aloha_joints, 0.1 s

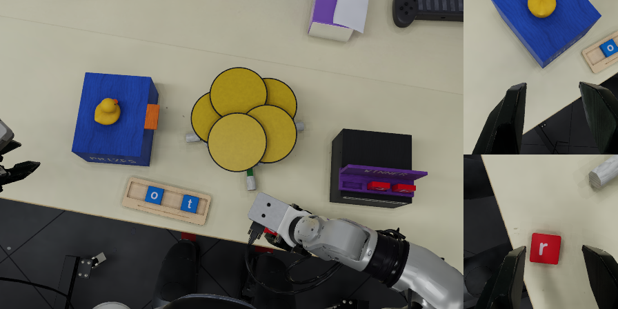R joints -71 -66 65 -37 87 65 -7, 205 -72 54, 13 37 -92, 95 -31 1, 47. L joints -89 116 -74 11 -49 41 -75, 234 351 211, 46 -29 -84, -55 -83 -1, 44. Camera 134 -1 846, 24 4 -97, 16 -99 0
[-1.551, 2.026, -1.290, 0.184, -0.852, 0.708, -1.307, 0.52, -1.233, -1.148, 1.127, -0.643, 1.515, 1.126, -0.114, 0.56]

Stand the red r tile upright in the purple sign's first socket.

[-1.551, 2.026, -1.290, 0.184, -0.852, 0.708, -1.307, 0.53, -1.219, -1.127, 1.114, -0.629, 1.791, 1.117, -0.408, 0.57]
